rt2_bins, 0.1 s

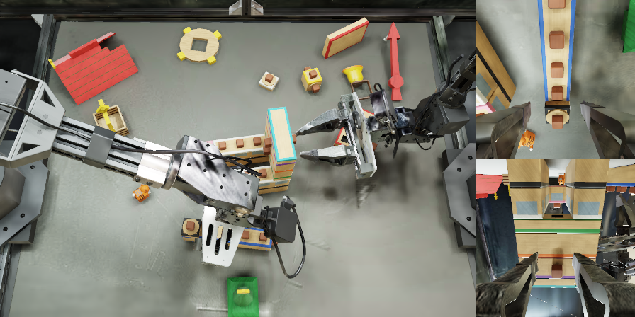R 69 -100 102, -14 99 1, -99 -14 0, 35. L -69 67 60, 4 25 -97, -99 13 -1, 54. Camera -267 12 839, 38 0 -92, 1 -100 0

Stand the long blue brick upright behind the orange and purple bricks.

0 128 128 128 128 128 128 97 128 129 124 128 129 128 2
